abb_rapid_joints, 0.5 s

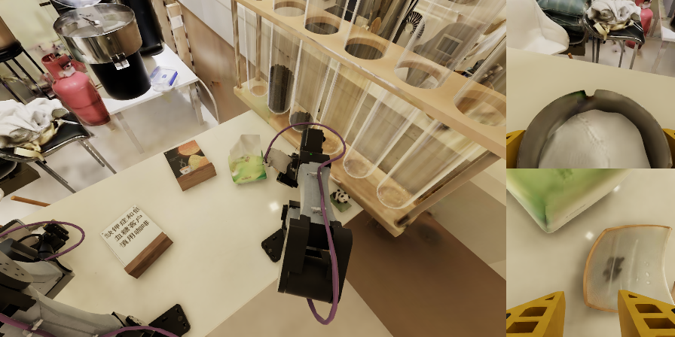R joints -47 44 22 -40 -20 -74, 167 -328 57, 54 -9 -83, 42 -83 36, 32. L joints 24 112 34 56 8 3, 418 393 40, 89 25 -37, 27 -96 0, 82. Camera -123 4 705, 46 -33 -83, -58 -81 0
T_ROB_R: MoveAbsJ [-46.9,43.8,21.7,-40.3,-19.5,-73.7], vmax, fine, tool0;
T_ROB_R: g_MoveTo 32.4;
T_ROB_L: MoveAbsJ [24.0,112.1,34.0,55.9,7.7,3.3], vmax, fine, tool0;
T_ROB_L: g_MoveTo 81.5;

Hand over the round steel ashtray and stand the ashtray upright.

T_ROB_R: MoveAbsJ [-46.9,43.8,21.7,-40.1,-19.5,-73.7], vmax, fine, tool0;
T_ROB_R: g_MoveTo 33.1;
T_ROB_L: MoveAbsJ [25.6,114.3,36.3,57.9,6.6,2.8], vmax, fine, tool0;
T_ROB_L: g_MoveTo 56.0;
